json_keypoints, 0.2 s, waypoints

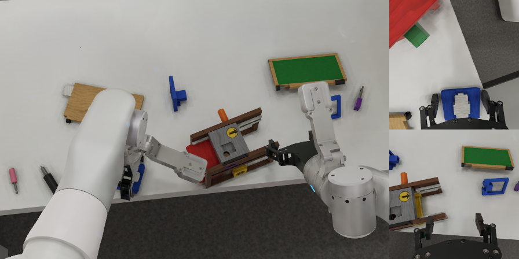R 533 -131 136, 66 7 -75, 12 -99 1, 69. L 545 170 15, 0 -1 -100, -94 34 0, 70. Camera 193 89 1060, 38 -5 -92, -12 -99 0
{"right": {"points": [453.5, -139.9, 225.7, 527.4, -87.0, 135.7, 537.9, -175.2, 136.3]}, "left": {"points": [545.0, 170.3, 134.9, 502.4, 184.8, 14.9, 587.1, 154.4, 14.9]}}

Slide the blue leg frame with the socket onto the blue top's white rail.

{"right": {"points": [453.6, -139.8, 225.9, 527.5, -87.0, 135.7, 537.9, -175.2, 136.4]}, "left": {"points": [543.1, 171.4, 131.9, 519.8, 179.0, 11.9, 565.8, 162.5, 11.9]}}
